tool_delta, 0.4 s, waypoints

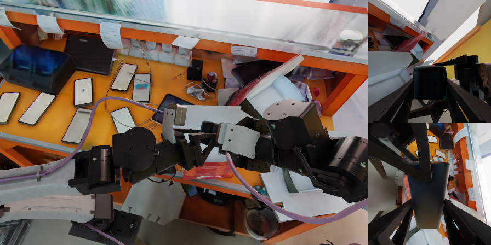R 117 472 271, -47 66 59, 22 -55 80, 53. L 52 460 273, 85 16 51, 47 -66 -59, 55. Camera 812, 0 83 56, 100 0 0

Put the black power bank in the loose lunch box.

R495499509501498500459 L498500500501499500460
